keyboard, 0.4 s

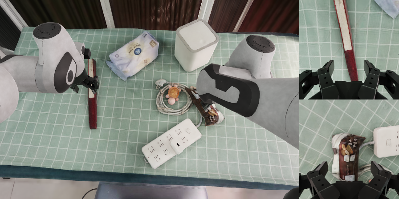R 226 757 323, -9 99 -5, -88 -10 -46, 85. L -266 753 381, 0 100 -1, 100 0 -7, 60. Camera 863, -2 91 41, 100 2 0

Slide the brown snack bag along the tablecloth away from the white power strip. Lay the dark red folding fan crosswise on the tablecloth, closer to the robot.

R> d1 f18 w12 e5 L> f18 w19 q8
